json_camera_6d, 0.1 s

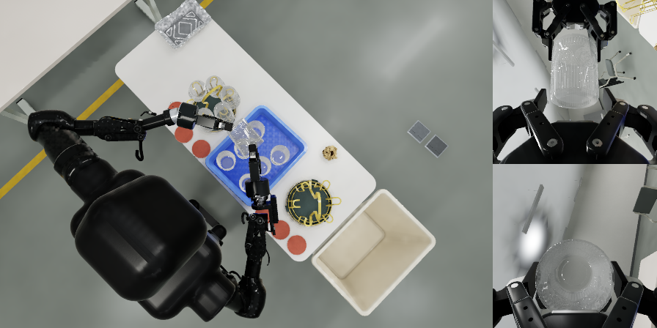R 20 -63 978, -11 -98 -17, 6 -18 98, 80. L -43 -111 972, 97 25 2, 2 -16 99, 79. Camera 1388, 0 -13 -99
{"right": {"position": [0.020, -0.063, 0.978], "rotation": [0.993, -0.094, -0.077, 0.059, -0.180, 0.982], "gripper": 0.080}, "left": {"position": [-0.043, -0.111, 0.972], "rotation": [-0.248, 0.956, 0.160, 0.019, -0.160, 0.987], "gripper": 0.079}}

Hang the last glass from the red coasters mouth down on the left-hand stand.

{"right": {"position": [0.020, -0.063, 0.978], "rotation": [0.993, -0.093, -0.077, 0.059, -0.181, 0.982], "gripper": 0.060}, "left": {"position": [-0.035, -0.110, 0.972], "rotation": [-0.248, 0.955, 0.162, 0.018, -0.163, 0.986], "gripper": 0.078}}
